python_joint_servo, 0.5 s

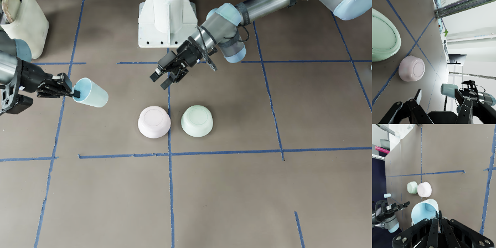R joints 53 -76 93 -35 146 74, 456 -287 169, -10 58 -81, 1 -81 -58, 3. L joints -17 -123 -84 -168 -74 -114, 417 -43 156, 51 -75 -42, 28 -31 91, 88. Camera 854 -7 804, -41 7 -91, 6 100 5
right.servo_j([0.925, -1.335, 1.624, -0.607, 2.557, 1.297])
right.gripper.move(0.003)
left.servo_j([-0.291, -2.150, -1.461, -2.937, -1.289, -1.988])
left.gripper.move(0.088)

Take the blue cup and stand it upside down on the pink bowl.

right.servo_j([0.928, -1.005, 1.020, 0.584, 2.520, 2.165])
right.gripper.move(0.000)
left.servo_j([-0.448, -2.302, -1.322, -3.393, -1.607, -1.880])
